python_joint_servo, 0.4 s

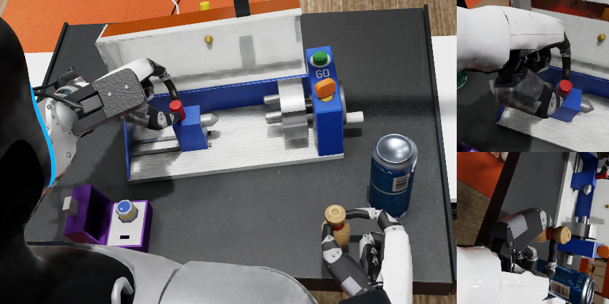R joints 23 -20 4 23 14 -45 0, 230 -183 84, 69 72 -10, 72 -69 0, 17, tips 11 87 182, 0 120 181, -11 83 117, -28 85 117, -46 87 119. L joints -37 20 -23 4 33 37 -28, 398 37 93, 15 -56 -81, -99 -13 -9, 16, tips 6 -85 182, -4 -120 178, -16 -83 118, -33 -83 117, -51 -87 118. Camera -117 -199 740, 55 19 -81, 11 -98 -16
right.servo_j([0.395, -0.351, 0.077, 0.395, 0.237, -0.779, -0.004])
right.gripper.move(0.017)
right.move_thumb(0.011, 0.087, 0.182)
right.move_index(0.000, 0.120, 0.181)
right.move_middle(-0.011, 0.083, 0.117)
right.move_ring(-0.028, 0.085, 0.117)
right.move_little(-0.046, 0.087, 0.119)
left.servo_j([-0.637, 0.355, -0.398, 0.072, 0.571, 0.652, -0.482])
left.gripper.move(0.016)
left.move_thumb(0.006, -0.085, 0.182)
left.move_index(-0.004, -0.120, 0.178)
left.move_middle(-0.016, -0.083, 0.118)
left.move_ring(-0.033, -0.083, 0.117)
left.move_little(-0.051, -0.087, 0.118)

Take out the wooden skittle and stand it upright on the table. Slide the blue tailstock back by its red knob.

right.servo_j([0.365, -0.331, 0.078, 0.500, 0.223, -0.851, -0.006])
right.gripper.move(0.000)
left.gripper.move(0.000)
